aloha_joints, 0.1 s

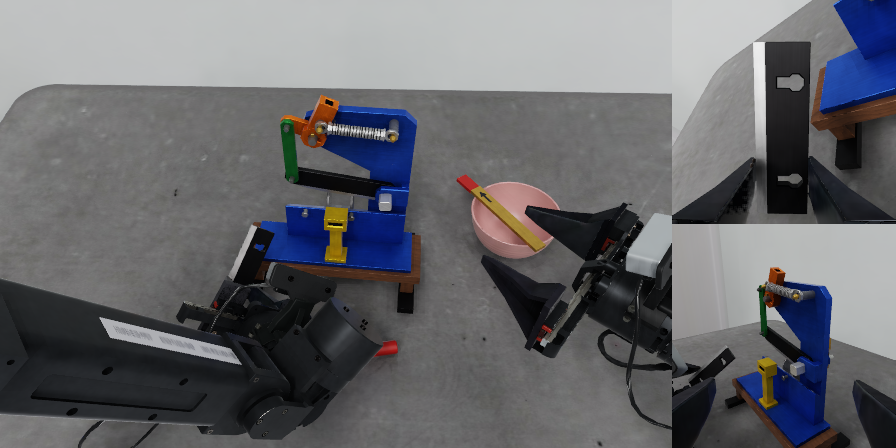R joints -1 69 19 52 -51 2, 313 -175 209, 65 76 0, 76 -65 -3, 80. L joints -54 109 54 1 -70 -13, 348 98 84, 87 39 -30, 14 -78 -61, 30. Camera -39 -9 618, 67 0 -74, 0 -100 0
[-0.940, 1.907, 0.937, 0.018, -1.227, -0.229, 0.33, -0.019, 1.206, 0.324, 0.912, -0.884, 0.034, 0.89]

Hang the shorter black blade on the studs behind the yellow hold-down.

[-0.885, 1.926, 0.717, 0.932, -1.135, 0.642, 0.01, 0.035, 1.239, 0.345, 0.936, -0.832, 0.022, 0.90]
